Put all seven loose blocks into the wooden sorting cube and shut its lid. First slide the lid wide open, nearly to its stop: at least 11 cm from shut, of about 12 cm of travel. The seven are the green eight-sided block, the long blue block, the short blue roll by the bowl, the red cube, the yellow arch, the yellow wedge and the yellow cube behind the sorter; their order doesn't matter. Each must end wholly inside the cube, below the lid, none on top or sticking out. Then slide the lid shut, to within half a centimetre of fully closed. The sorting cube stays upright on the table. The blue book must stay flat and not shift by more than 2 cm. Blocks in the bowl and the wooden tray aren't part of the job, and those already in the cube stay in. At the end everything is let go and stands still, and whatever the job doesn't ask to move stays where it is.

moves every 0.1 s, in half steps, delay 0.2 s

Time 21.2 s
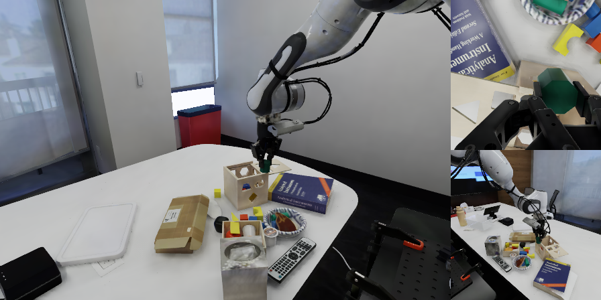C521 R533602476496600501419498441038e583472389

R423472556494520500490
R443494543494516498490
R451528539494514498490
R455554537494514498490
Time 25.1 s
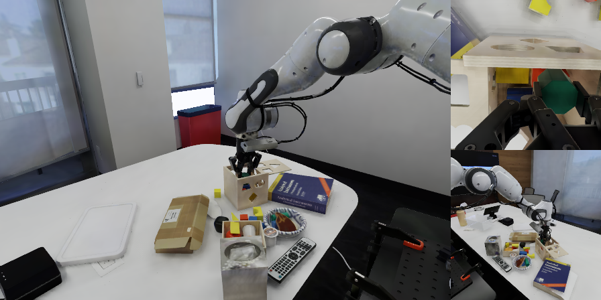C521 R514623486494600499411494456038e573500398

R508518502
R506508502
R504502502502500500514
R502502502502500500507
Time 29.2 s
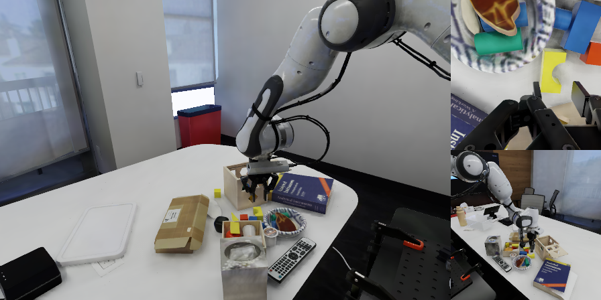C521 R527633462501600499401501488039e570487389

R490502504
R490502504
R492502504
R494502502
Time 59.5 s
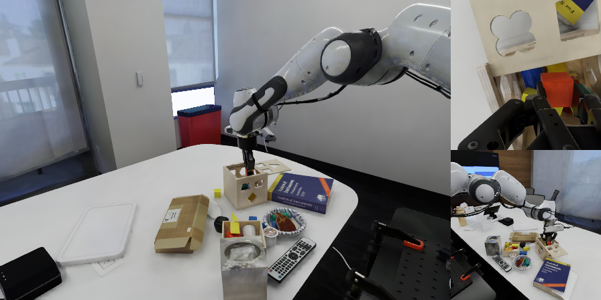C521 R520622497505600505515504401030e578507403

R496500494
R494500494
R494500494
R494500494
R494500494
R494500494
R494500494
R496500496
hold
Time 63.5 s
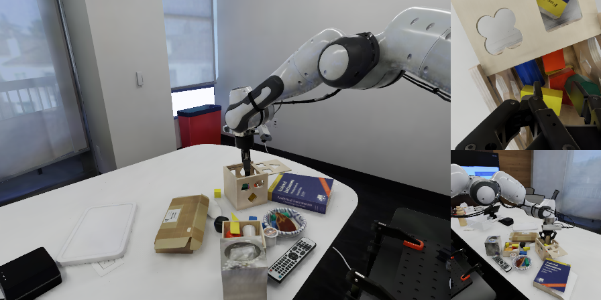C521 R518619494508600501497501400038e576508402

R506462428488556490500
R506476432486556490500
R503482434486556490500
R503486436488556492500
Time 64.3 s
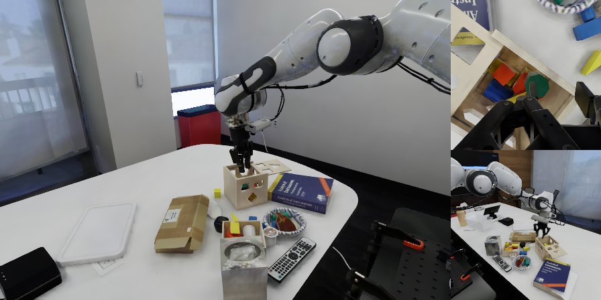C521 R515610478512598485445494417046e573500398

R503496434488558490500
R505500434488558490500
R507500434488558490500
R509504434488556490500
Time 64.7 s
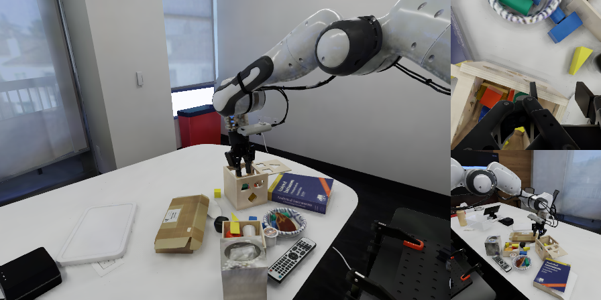C521 R514612471511597477424493436046e572500397

R509506434488556490500
R511510434488556492500
R511514436488558492500
R513522440490558492500
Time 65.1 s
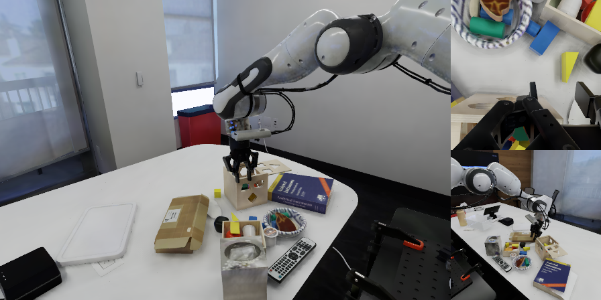C521 R513615463508595469409494459046e571499396

R513530444492558492500
R515540446492556492500
R515544450492554492500
R515534460494542494500
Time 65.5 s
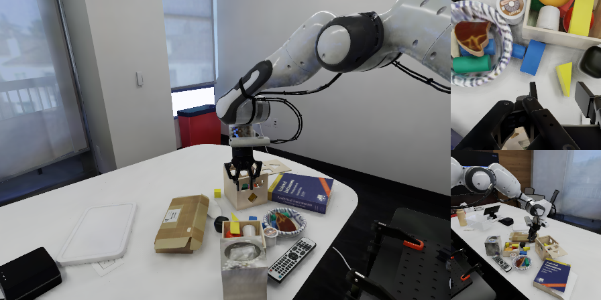C521 R514620456502592462401497486046e572498396

R515532470496534496500
R512528478498528496500
R510526482500526498500
R510526486500522498500
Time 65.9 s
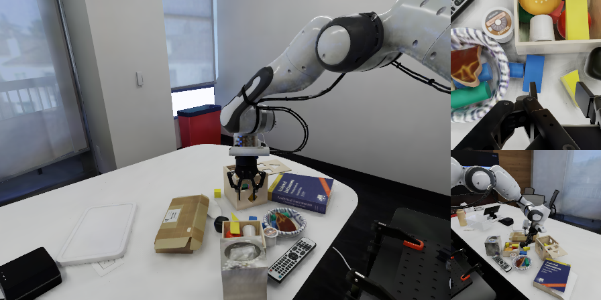C521 R515626451498591458400500505046e572498396

R508524486500518498500
R508522488500516498500
R508520490500516500500
R508520490500516500500
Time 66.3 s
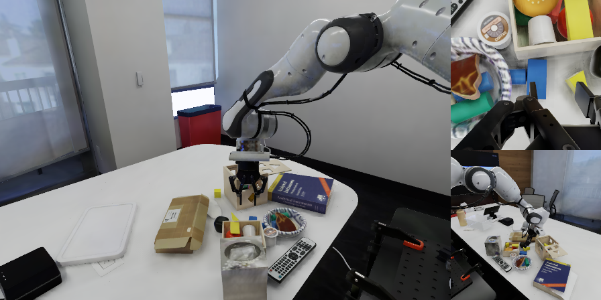C521 R516630449496591458401502513046e572499397

R508518492500516500500
R506512492500512500500
R504508494500510500500
R504504496500508500500
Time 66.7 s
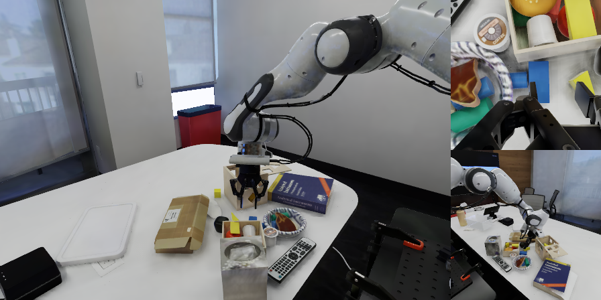C521 R516633448495590457402503518046e572499397

R504502498500508502500
R504502498500506502500
R504502498500506502500
R504502496500506502500
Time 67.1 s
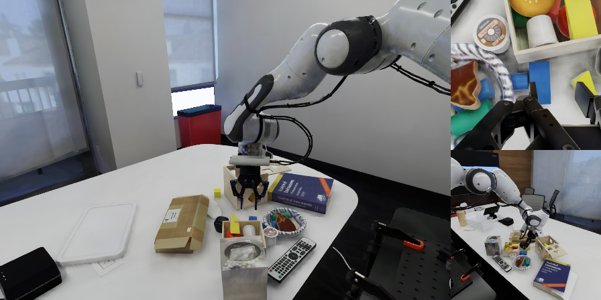C521 R517633448494590457402503519046e572500397

R502502496500506502500
R502502496
R502502496
R502502496
R502502496
R504502498
R504500498
R504498498
R502496498
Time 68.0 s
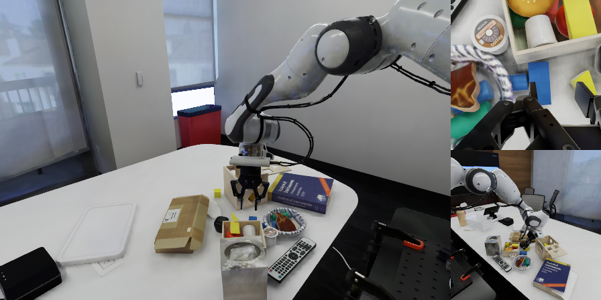C521 R517634448493590457402502521046e572500397

R502494498
R502494498
R502494498
R502494498
R502494498
R502494498
R502494498
R502494498
R500494498
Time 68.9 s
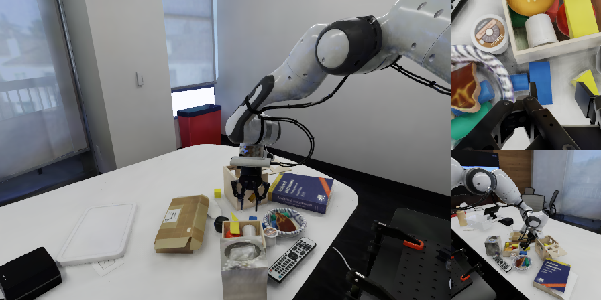C521 R517634448492590457402502522046e572500397

R500494498
hold
hold
hold
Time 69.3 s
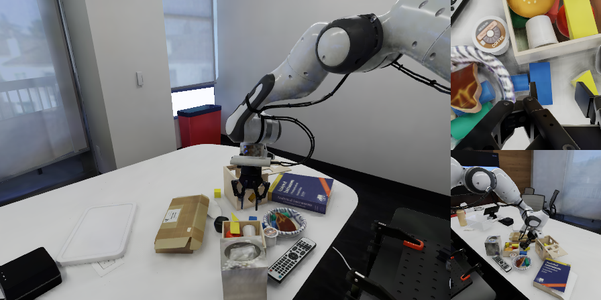C521 R517633448492590457402502522046e572499397

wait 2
R500522504
R502540508502498500500
R502542508
R504552510
R504554512
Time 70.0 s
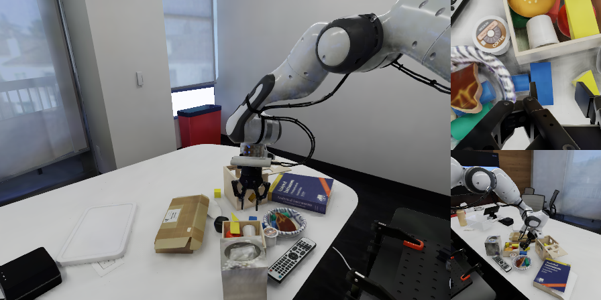C521 R517634447492590458403502522046e572499397

R502548514
R500546516
R500542518
R498538518
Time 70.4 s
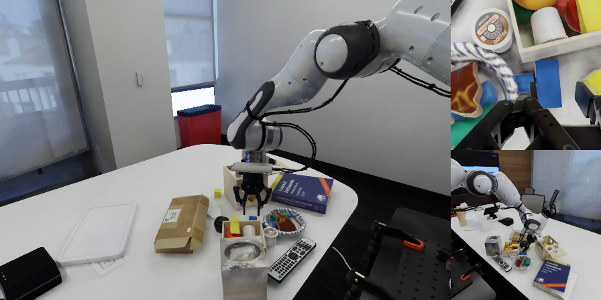C521 R519640447493590458403503523046e572502398

R498536518
R496536516
R498534514
R498534514
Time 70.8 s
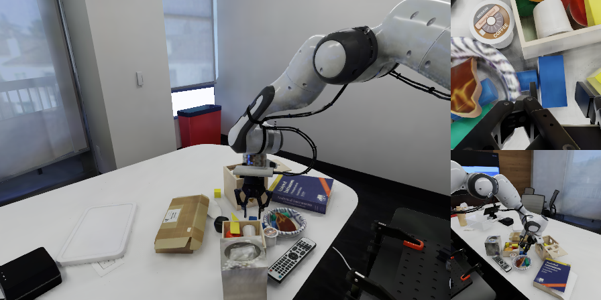C521 R520643447493590458403503523046e572504398

R498528512
R496524514
R494520514
R494518514
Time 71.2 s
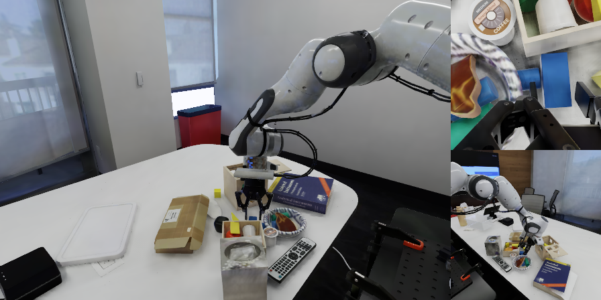C521 R521645447493590458403503523046e572506399

R494518512
R494518512
R494516510
R494512510
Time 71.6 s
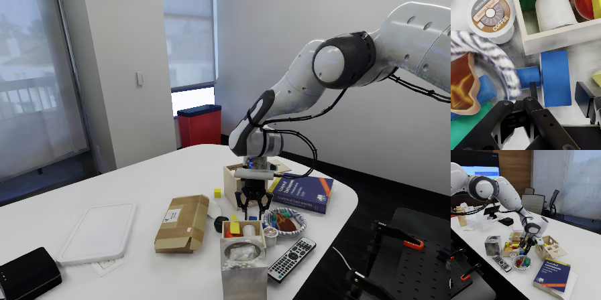C521 R520646448493591458403503522046e572507399

R494508508
R494508508
R496506506
R496506504
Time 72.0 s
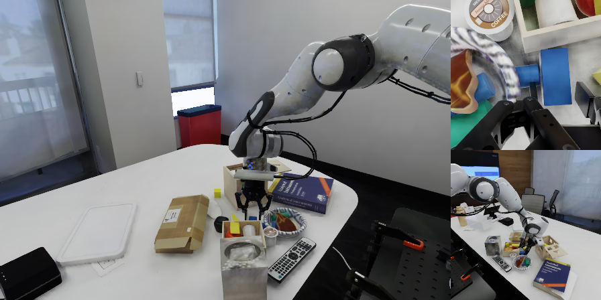C521 R520647448493591458402502522046e572508399

R498506504
R498504504
R498504504
R498504502
R496504502
R496504502
R496504502
R496504502
R498504502
R498504500
hold
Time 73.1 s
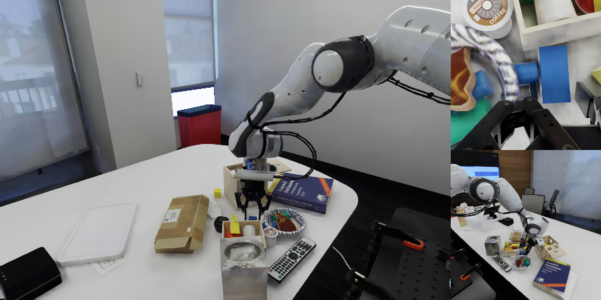C521 R520647449493591459402502522046e572508399

hold
hold
hold
R500498500498500500460
R500498498498500500460
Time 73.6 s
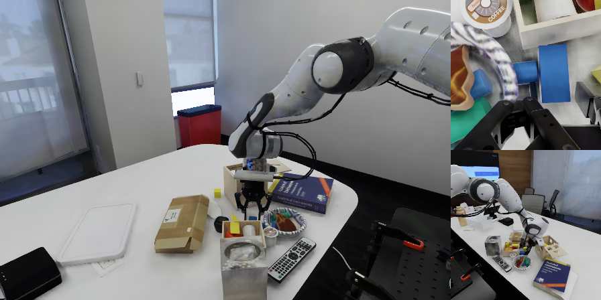C521 R520648449493591459402502521046e572509399

R500458498498500500460
R500416498498500500468
R498380502498500500470
R498352502496500498470
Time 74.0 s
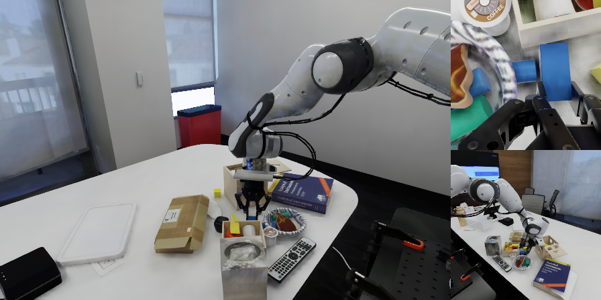C521 R519647450492591459402501521030e572508399

R502344500496500496470
R508346498
R506356502500504494490
R504364506504508494490
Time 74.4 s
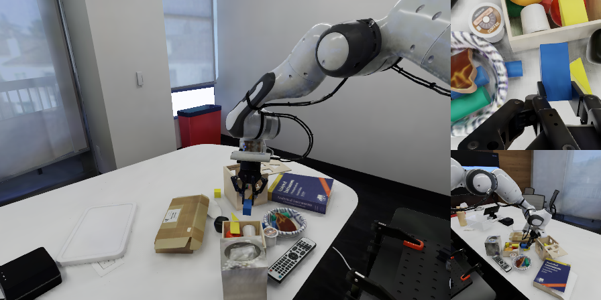C521 R516629453490590458402499520030e573499398

R491384528512518494490
R479398546520526494490
R469432555524530495490
R459462565528532497490
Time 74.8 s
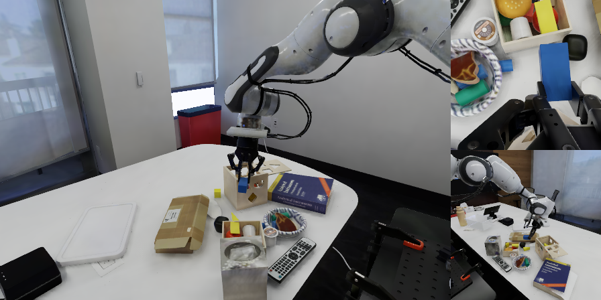C521 R512610459487591462403497525030e575490395

R459484559526530499490
R455498565528532501490
R450502573528536501490
R457506565526532501490
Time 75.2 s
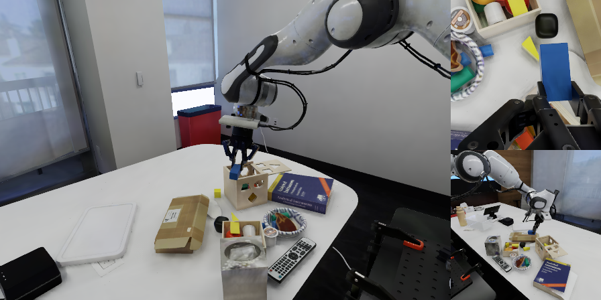C521 R506603468483595475407493537030e574487393

R452508569526532503490
R446508575528534503490
R452506569526530503490
R450506573528532503490
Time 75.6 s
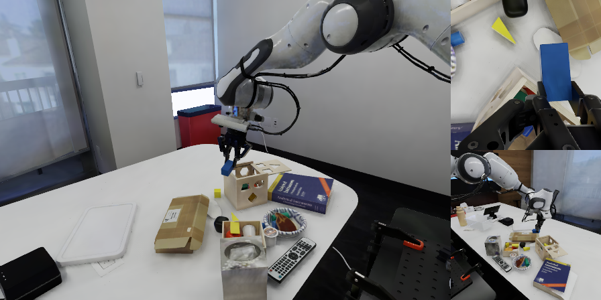C521 R500603478478597490414486549030e571489392

R446504579530534503490
R452504569526530503490
R448504575528532505490
R444504581530534505490
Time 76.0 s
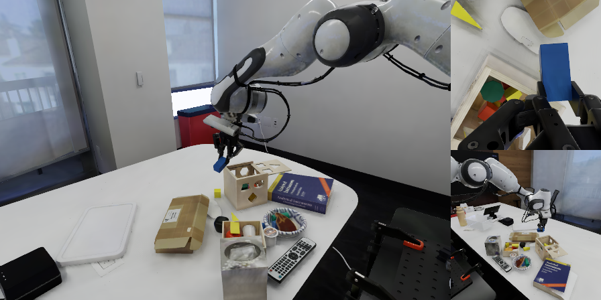C521 R493603487477597506422478558030e567494391

R450504575528530505490
R459522565532532505490
R465538557536536505490
R479556544540540505490
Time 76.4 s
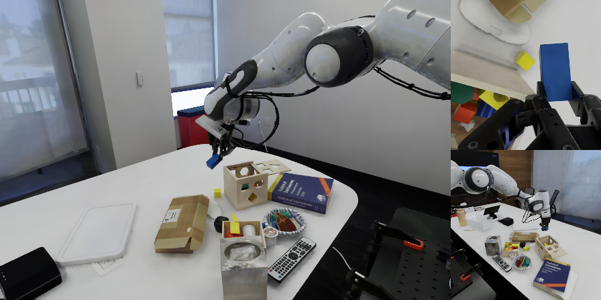C521 R487604497476595521432469566030e563502390

R487566530542540505490
R494570518542542505490
R502568514542542505490
R504542512532530505490
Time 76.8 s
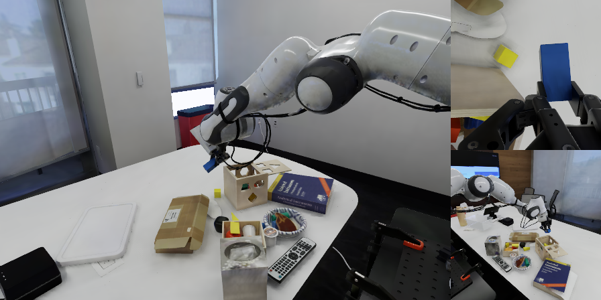C521 R484613502480589540446456571030e557512387

R504532512530526507490
R506524516528526507490
R506520518528526507490
R500512516524518507490
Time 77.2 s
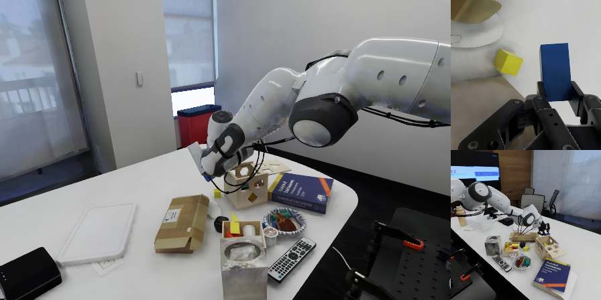C521 R484623502487582556458445572030e551523380

R494512512522516508490
R494508512520514508490
R496506514518514508490
R496506514518512508490
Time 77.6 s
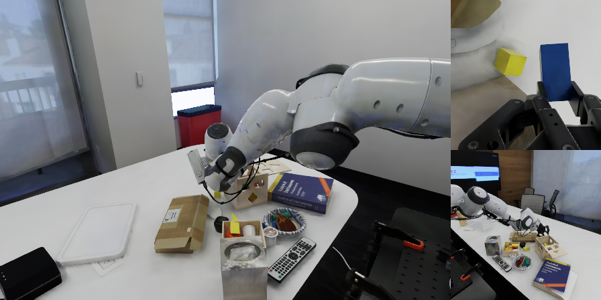C521 R486628502493577564465438570030e549531376

R498506512516512508490
R498506512516512506490e506530498
R498504512514510506490e506524500
R498496512512508504490
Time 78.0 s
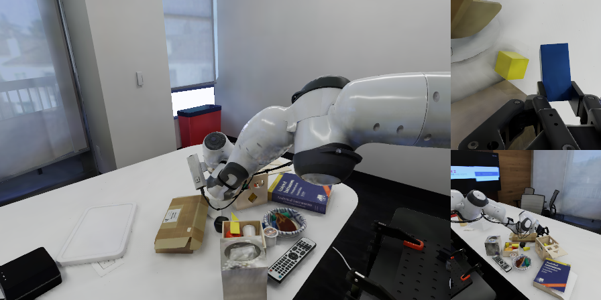C521 R486631503496572569471433568030e549537373

R498488514510504504490
R498484514508502502490
R498484512506502502490
R498482512
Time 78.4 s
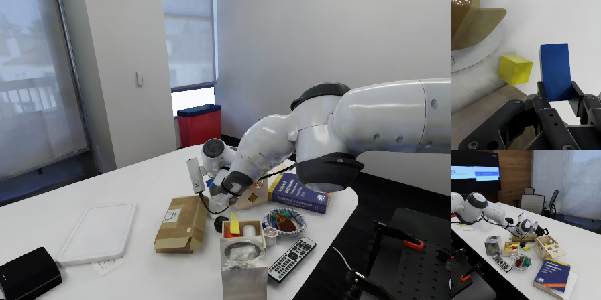C521 R486633503497570572474430567030e550540373

R500484512
R500484512
R500484512
R500486510
R502486510
R502486510
R502486512
R502484512
R502484512
R502484512
R502484510
R502484510
R500486510
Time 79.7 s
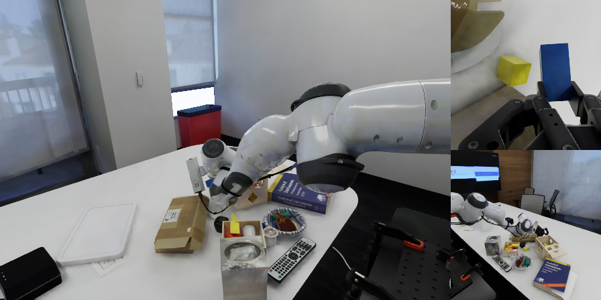C521 R486632503497569572474430567030e550540373

R500488508
R500490508
R500490506
R500490506
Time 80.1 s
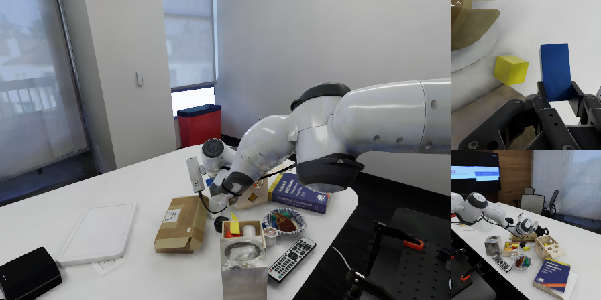C521 R486632503497569572475429566030e550540373

R500490506
R500490506
R500490506
R500492506
R500494504
R500496502
hold
